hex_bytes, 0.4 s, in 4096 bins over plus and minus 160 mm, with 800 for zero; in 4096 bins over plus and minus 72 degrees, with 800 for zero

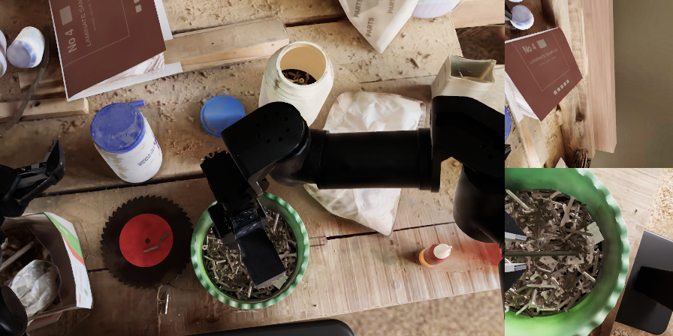R -14 825 120, 9 98 -18, -90 0 -43, 23. L -320 616 240, 20 27 94, 98 -3 -20, 107. Camera 898, 0 96 29, 100 0 0

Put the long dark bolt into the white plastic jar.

7F9801848800800800C6F800800800800800800000
